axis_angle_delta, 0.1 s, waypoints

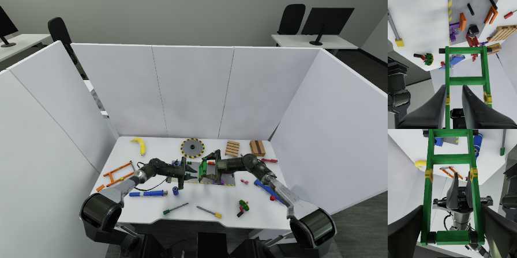R 277 -8 281, 15 84 -52, -96 1 -27, 74. L 274 39 212, 15 -82 -56, 95 -3 30, 21. Camera -95 19 944, 68 4 -73, 5 -100 0

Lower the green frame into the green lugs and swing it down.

right position: 0.4 -0.2 0.4; rotation: 0.07 -0.81 -0.59 1.3; gripper: 6.2
left position: -0.3 1.9 -0.2; rotation: 0.50 0.81 0.32 2.0; gripper: 2.2
